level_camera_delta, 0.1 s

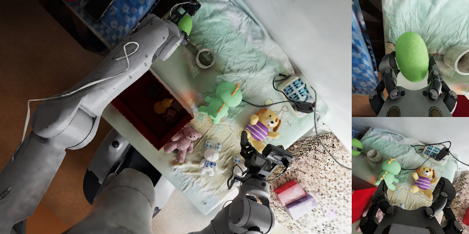R 288 614 -181, 31 58 75, 92 1 -38, 121. L 19 764 187, 25 92 30, 76 1 -65, 75. Camera 810, 1 98 -18, 100 -1 0

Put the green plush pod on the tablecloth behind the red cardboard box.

L501508501500500501514
